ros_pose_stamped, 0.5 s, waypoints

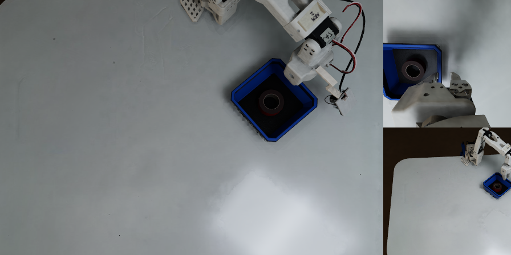R 154 145 43, 5 3 -100, -61 79 -1, 21. Camera 350 -40 688, -18 -1 -98, 7 100 -3
pose: {position: {x: 0.1544, y: 0.1452, z: 0.0429}, orientation: {x: -0.320, y: 0.947, z: 0.007, w: 0.031}}
gripper: {position: 0.0207}

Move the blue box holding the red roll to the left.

pose: {position: {x: 0.1563, y: 0.1430, z: 0.0489}, orientation: {x: -0.320, y: 0.947, z: 0.005, w: 0.027}}
gripper: {position: 0.0401}
